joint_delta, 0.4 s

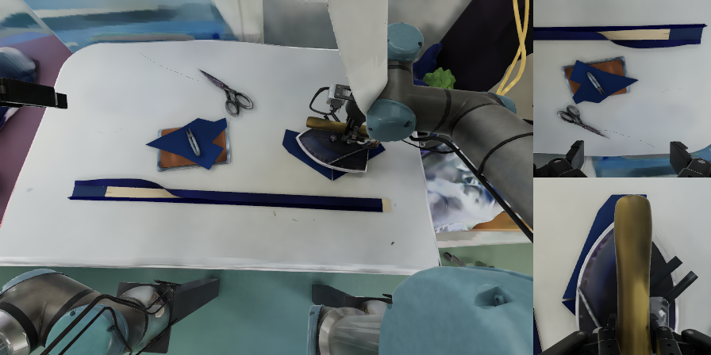R joints 84 -78 111 -122 -90 94, 522 -229 108, -1 0 -100, 98 -18 -1, 34. L joints 71 -125 112 -104 -83 -16, 381 357 418, 47 -2 -88, 2 100 -2, 88. Camera 158 -28 746, 32 3 -95, 6 -100 -2

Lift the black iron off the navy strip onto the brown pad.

R525470369656500524466
